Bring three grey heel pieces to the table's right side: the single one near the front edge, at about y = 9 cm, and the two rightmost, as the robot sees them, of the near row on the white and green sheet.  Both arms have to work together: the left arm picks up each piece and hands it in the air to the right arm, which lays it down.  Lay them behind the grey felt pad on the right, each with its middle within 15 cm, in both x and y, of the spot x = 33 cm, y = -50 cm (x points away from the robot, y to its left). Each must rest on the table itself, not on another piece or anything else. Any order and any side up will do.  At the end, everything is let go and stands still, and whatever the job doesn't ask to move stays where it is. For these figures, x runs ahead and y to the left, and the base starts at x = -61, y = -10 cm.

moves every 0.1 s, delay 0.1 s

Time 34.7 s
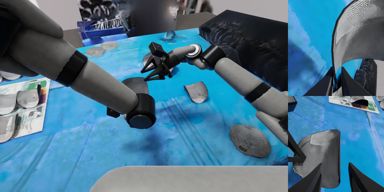C546 R497589364417553486469475592038e592569295 L496608348498548588508412548011e448513297

R486513502500501501489
R488512502500501501489
R493508501500501501474
R498503501500502501481
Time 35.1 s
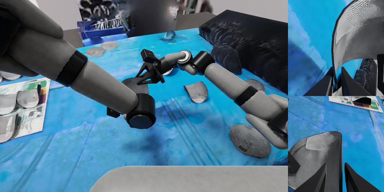C546 R492594363417553486469476592021e588572296 L496608348498548588508413548011e448513297

R501501501500501501491
hold
hold
hold
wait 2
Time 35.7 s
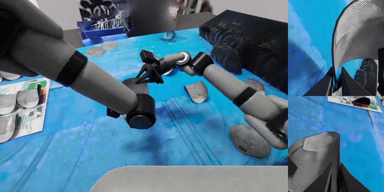C546 R491594364416553487470475592012e587572296 L496608348498548588508413548011e448513297

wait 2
L500500501500500500518
L500500501500500500518
L500500501500500500515
hold
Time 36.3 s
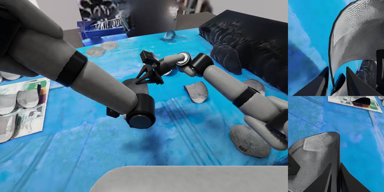C546 R491595363416553487470476592012e587573296 L496608349498548588508413548027e448513297

R500498501
R500498501
hold
L501495489500500500510
L501489479500500500510
R512500499 L488485469500498499506
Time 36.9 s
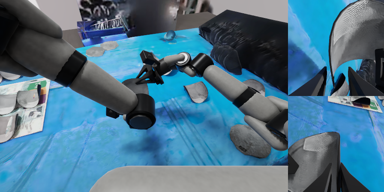C546 R491595364416553487470476592012e589572295 L496606345498548588508413548036e446512295

R523501497 L473482467500497498500
R542501495496507499490 L451492478499488493500
R554504492492512498490 L443497495501481488500e456499461
R560507492489519497490 L439501502501477487500e458504460
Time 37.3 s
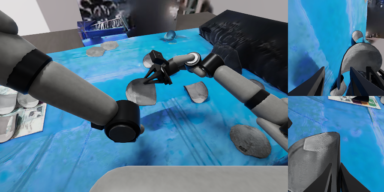C546 R502594362416553490475478594012e595570291 L484602336492548587498412548036e438507286

R562509493487523496490 L440506496499476486500
R559508490486524496490 L444506496499476485500
R559507491485524496490 L442506497499476485500
R559507490485524496490 L439506498499476486500
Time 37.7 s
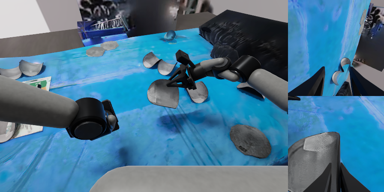C546 R529595360418556510510497599012e612561277 L459603336473552581462417540036e425508269

R560508490486524495490 L439506497499476486500
R559509489486524495490 L441506497499476486500
R559509489485524495490e516458476 L441504498500476485500e487505469
R559510489485523496490e511449481 L441504498500476486500e489505473
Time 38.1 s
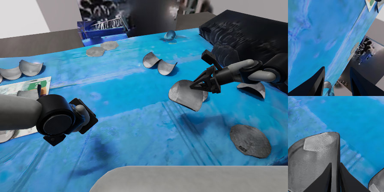C546 R549595359426562524539512591012e620549267 L438604336461558572439426527036e420507257

R559512489485523496490 L440508494499475486500
R556524490485524495490 L441510493498476485500
R555533493486524494490 L443506497500477485500
R534547493490516498490 L442504498500476486500
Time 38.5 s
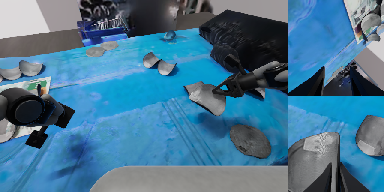C546 R574602356441573535570525566012e622533262 L412606335452568555418443500036e417508250

R518556495494509499490 L444506496499476486500
R504549496497504501490 L445506497499477486500
R498536498 L445506498500477486500
R499521501 L444507497500479487500
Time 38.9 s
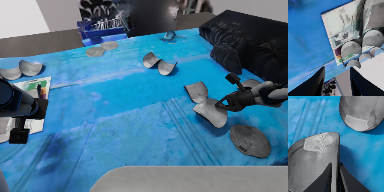C546 R579619354444575535576529559012e623542262 L393607335451577541413458475036e416509250

R500517501 L446508496499482489500
R498510499 L460508497498490493500
R498505498 L472507500499496496500
R499502498 L489507501
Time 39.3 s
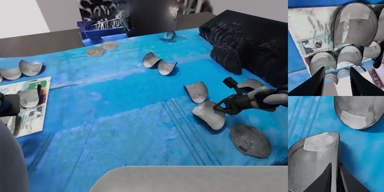C546 R579624355445575536576528558012e622549261 L371608333454583530416469456036e415511255

R499502499 L498505501
R499502498 L503503501
R499502499 L503502502
R500502499 L503502502
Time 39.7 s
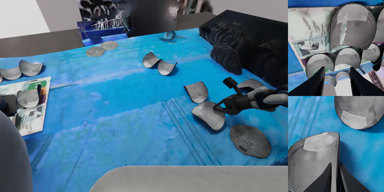C546 R579624355444575536576528559012e622549261 L370609333454583530416469455036e415512256

L503502501
hold
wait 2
R500500500500500500518 L499510504498502503500
R500500500500500500518 L498519508497503505500
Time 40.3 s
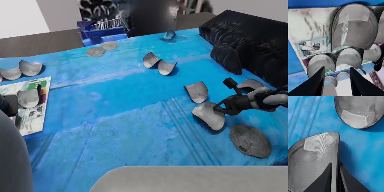C546 R579624355444575536576528559012e622549261 L370610333454584530416469456036e415513257

R501493501500500500519 L494532513495505509500
R503486502500500500506 L488538516495506512500
R504472507500499500509 L486536514496504508500
R504459513501498500508 L487532510498501502500
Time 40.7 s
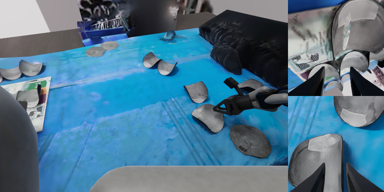C546 R580623354444575535576529558032e622548262 L367622338446580528417456465036e416520266

R495456525502493499505 L487522507500500500489
R485461531501489499500 L488517505500500500489
R478470533502491502500 L495510503500500500473
R478475526502493503500 L499503502501500500480
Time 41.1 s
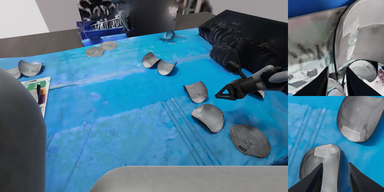C546 R576608364441576528569529566037e620550267 L362631340446580527417455466014e416528273

R489484516502497501500 L499499501501500501491
R496492507
R499498501
hold
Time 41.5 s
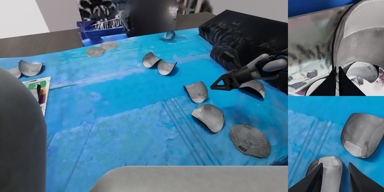C546 R574604368440575527567529569037e618552272 L362630341446579528417455465004e416529273

hold
hold
hold
hold
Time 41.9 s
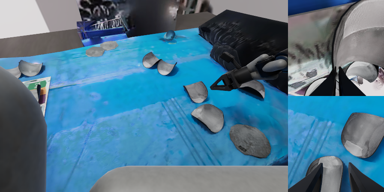C546 R574604368440575527567529569037e618552272 L362630341445579528418455465004e416528273

hold
R490493500501498500500 L504492498
R481487501502496501500 L507483496
R465477503506486503500 L510466495
R456472503510479504500 L511455493
R450473503512475505500 L524450493501502501500
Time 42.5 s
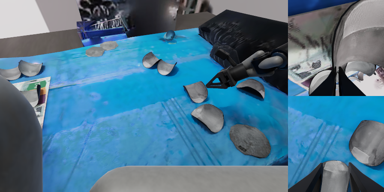C546 R566600367435573523558528577037e617552274 L366623339446579528417455467003e416522268

R449476503512474506500 L536452494500506502500
R447482503511474506500 L551468499499515503500
R448484504511475506500 L557481504499521506500
R447485503511475506500 L561493503497523507500
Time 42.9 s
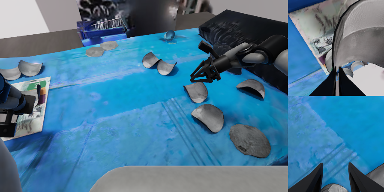C546 R545592368425565508525518595037e612554281 L383609338447577535415451479003e416511257

R447486503511474506500 L563496504497523506500
R447487503512474506500 L562494507498524507500
R447487503512474506500 L564495508497525507500
R446487502511475506500 L566497507497525507500
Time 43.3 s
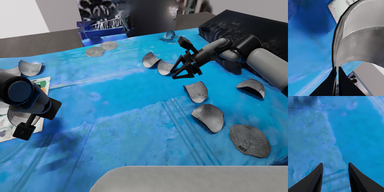C546 R525588368420560489489504599037e602559291 L408608339454575548418443510003e417509255

R446488502510476506500 L566496508497525506500e501504511
R454489501507483504500 L566497507497525506500e501505515
R463491501504491502500 L565499506497525506500
R481494501503496501500e491490509 L565502502496525507500
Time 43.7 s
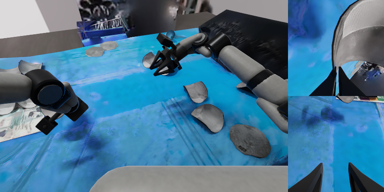C546 R506585368421556474464492593037e590562300 L434606342466573559432438538003e419510260

R495497501e500487504 L568499505497525507500
R502498503 L569497507497526507500
R504498504 L569498505497526507500
R502498502 L569498504497526506500
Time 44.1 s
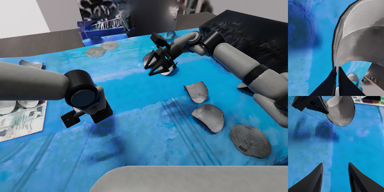C546 R503585368423557472460491591037e588559302 L463607344482574565459434563003e424511274

R501498502 L570498504497526506500
R501498501e503490501 L566498504497521505500
R500498501e502489501 L562497506498517504500
L546498506499510503500
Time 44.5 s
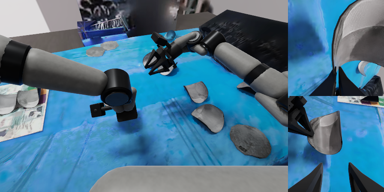C546 R503584368423557473461490591037e588558302 L489606345497575566484435574003e433512286

L532501503499504502500e525500520
L516501502e515498511
L506499503
L499498503
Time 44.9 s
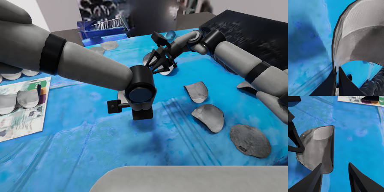C546 R503584369423557473461490591037e588557303 L498606345499576564488436576003e440513293

L498498503
L498498503
L499499503
L499499503
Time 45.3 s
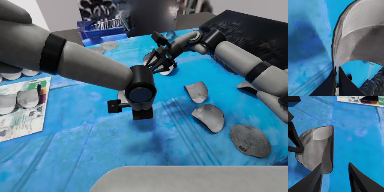C546 R503584369422557473461490591037e588556303 L498606345499576565488436576003e440513293

L499499502
hold
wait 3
R494506496
R488512493
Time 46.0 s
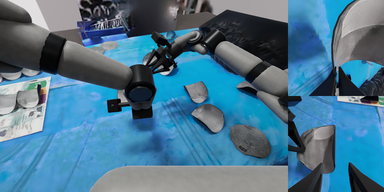C546 R503584369422557474461490592037e588557303 L497606346498576565488435575003e440513293

R479520488500501499500
R473524486
R473523487
R477518491
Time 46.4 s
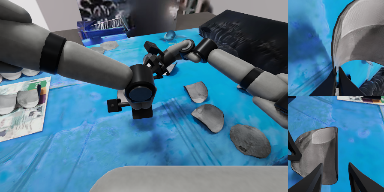C546 R496592365422557474462490592037e587559302 L497606346498576565488435575003e440513293

R483513495500500500489
R485511496500501500489
R492508498500501500473
R497505498499500499480
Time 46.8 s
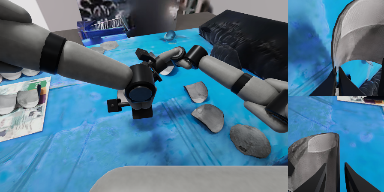C546 R489596362421556475463489592015e584562303 L497606346498576565488435575003e440513293

R499502500500500499491
hold
R499502499
R499502499
hold
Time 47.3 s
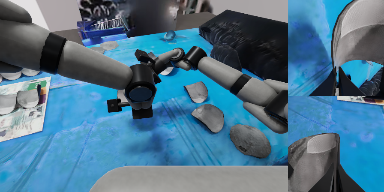C546 R489597363422557475463489592004e584563303 L497606346498576565488435575003e440513293

hold
hold
hold
L500501499500500500518
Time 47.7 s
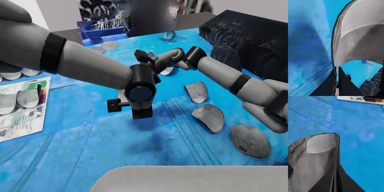C546 R489597363422557475463489592004e584563303 L497606346498576565488435575003e440513293

L500501499500500500518
L500500500500500500512
hold
hold
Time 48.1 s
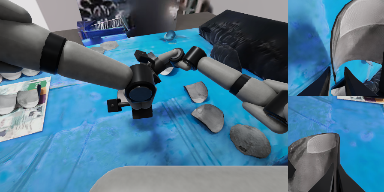C546 R489597363422557475463490592004e584563303 L497606346498576565488435575020e440513293

hold
hold
L500493493500500500517
L500486486500500500517
R511500501 L490475479500497500510
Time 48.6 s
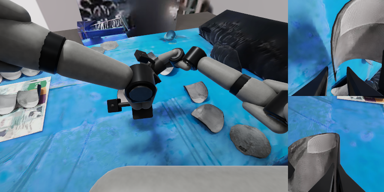C546 R489597363422557475463490592004e585563302 L498604343499576565488436576036e439511290

R523501502 L479469476501493500500
R543502503498504500500 L461478486501485501500
R557501506496509501500 L449490496501480501500
R565502507493516500500 L453497502501484501500
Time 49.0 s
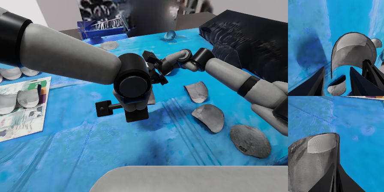C546 R499598363421557476466492594004e590562299 L489596336491576564478435573036e434505283

R566504506490522500500 L463499502501489500500
R564503506489525500500 L480501500500494500500
R565503507489526500500 L491501500
R565503507489525500500 L497501500
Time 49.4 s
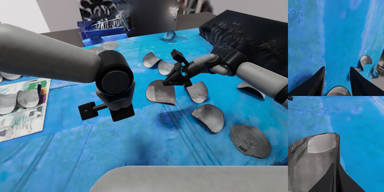C546 R523599366416553492494505600004e604558288 L478595336482575563470435569036e430504277

R565503506488525500500e525487472 L498501500
R565503506488525499500e521486473 L498501500e504494499
R563504505489525499500 L497501500e505493498
R563504504489525500500
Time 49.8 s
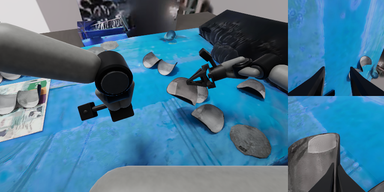C546 R551600369417554516532523592004e614551277 L477595336481575563469435569036e431503277

R564502505489525500500
R565502506489525499500
R567502507489525499500
R566502506489525500500
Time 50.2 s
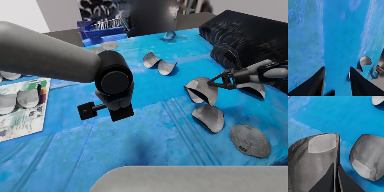C546 R572601370424556531557536574004e619545272 L477595337481575563469434569036e431503276

R565501506489525500500
R565502507489525500500
R564502507489525499500
R558514508491523499500 Le505494499
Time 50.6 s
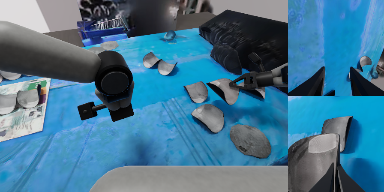C546 R598604372437563545578547542004e619542270 L477595337481575563469434569036e431502276

R550526509493520500500 Le505494499
R528542505495512502500 L501498501
R510552502497505501500 L501498501
R499542502
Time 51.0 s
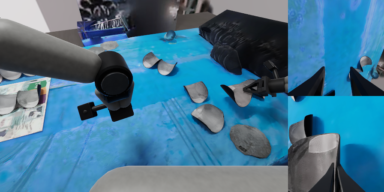C546 R616616374450569552585549518004e618547273 L477595337481575563469435569036e432501276

R497528503
R499515503
R502511503
R501505503
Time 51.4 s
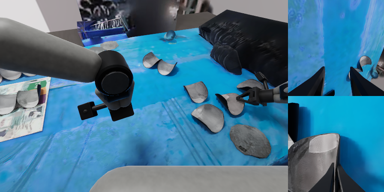C546 R615628374449569552585550517004e615555276 L477595337481575563469434569036e432501276

R499501503
R500498503
R502497503
R502497502
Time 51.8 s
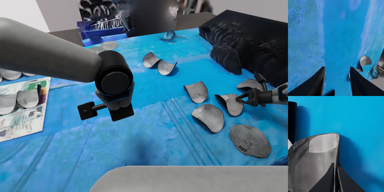C546 R615630374449569552585550517004e615556276 L477595337481575563469435569036e433501276

R502497502
R501497502
R501498502
hold
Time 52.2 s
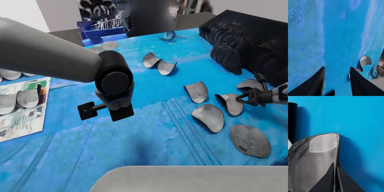C546 R615629374449568552585550518004e615556276 L477595337481575563469435569036e433501276

hold
hold
hold
R500500500500500500525
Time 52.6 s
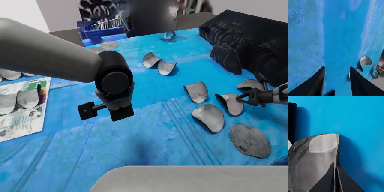C546 R615629374449568552585550518004e615556276 L477595337481575563469435569036e433501276

R500500500500500500525
R499500500500500500516
hold
hold
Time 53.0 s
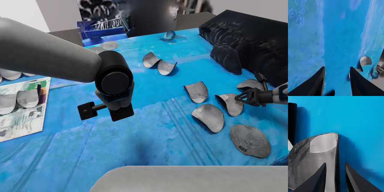C546 R615629374449568552585550518028e615555276 L477595337481575563469435569036e433501276

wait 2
R504495496
R508490492
R514479487500500500511
R516472483500500500511
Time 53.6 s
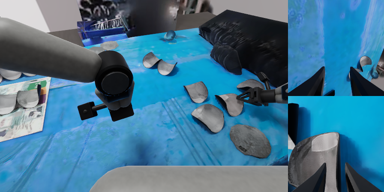C546 R617626373449568552585550518030e616553274 L477595337481575563469435569036e433501276

R513461486500500500506
R509456490
R505462494
R504469497
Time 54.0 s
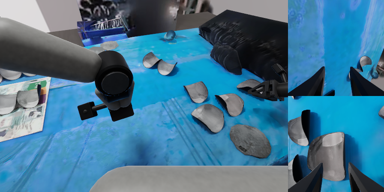C546 R621611369449567553585550519037e620543269 L477595337481575563469435569036e433501276

R501485497
R499496498
R498501498
R498502498
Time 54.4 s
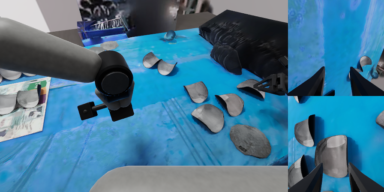C546 R622605369450568554585549519037e620538268 L477595337481575563469435569036e433501276

R498502498
R498502498
R498501498
hold
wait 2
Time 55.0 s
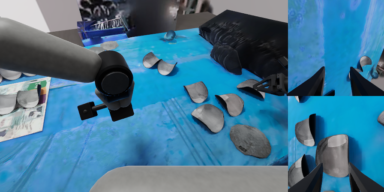C546 R622605368449568553585549519037e620538268 L477595337481575563469435569036e433501276

hold
hold
hold
hold
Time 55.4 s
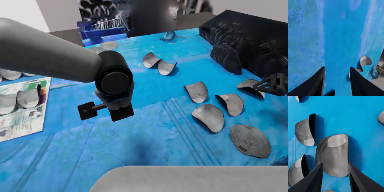C546 R622605368449568553585549519037e620538268 L477595337481575563469435569036e433501276

hold
hold
hold
hold
